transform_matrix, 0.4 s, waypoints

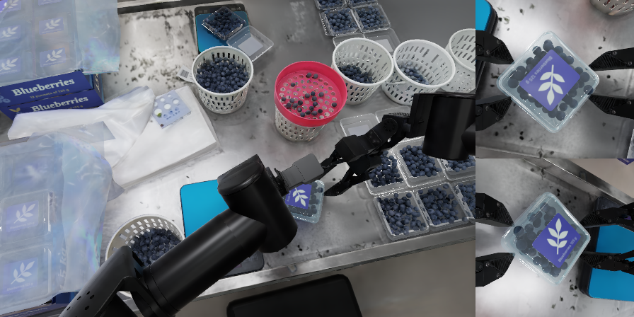R 351 -37 62, -13 48 -87, 97 24 -1, 38. L 317 105 60, 6 -26 -96, -97 -25 0, 47. Camera 135 249 826, 40 -10 -91, -21 -98 1
right matrix: -0.203 0.970 -0.131 0.351 0.843 0.241 0.480 -0.037 0.498 -0.012 -0.867 0.062; gripper: 0.038
left matrix: 0.239 -0.969 0.064 0.317 -0.933 -0.248 -0.261 0.105 0.269 0.003 -0.963 0.060; gripper: 0.047

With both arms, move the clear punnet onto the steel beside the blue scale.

right matrix: -0.209 0.970 -0.126 0.352 0.838 0.244 0.488 -0.038 0.505 -0.004 -0.863 0.087; gripper: 0.034
left matrix: 0.234 -0.970 0.071 0.319 -0.932 -0.244 -0.269 0.098 0.279 -0.003 -0.960 0.085; gripper: 0.044
